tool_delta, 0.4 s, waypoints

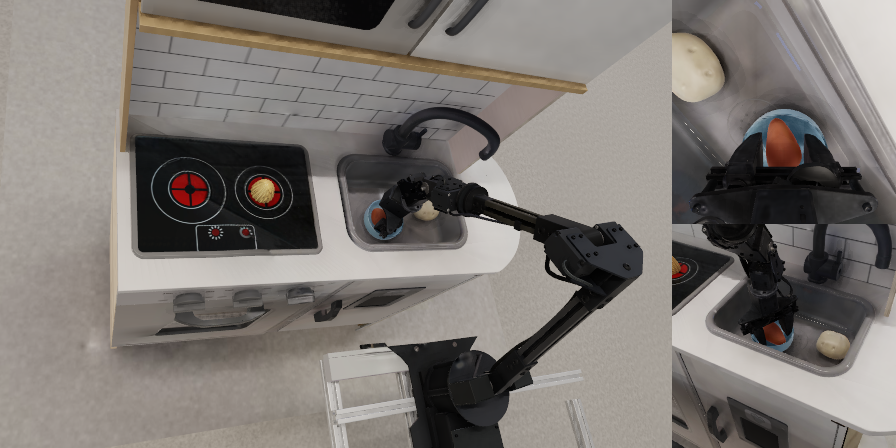R 404 734 372, 2 100 7, -41 8 -91, 38. Camera 700, 36 84 40, 92 -39 0

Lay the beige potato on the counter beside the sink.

R497498489501498499498
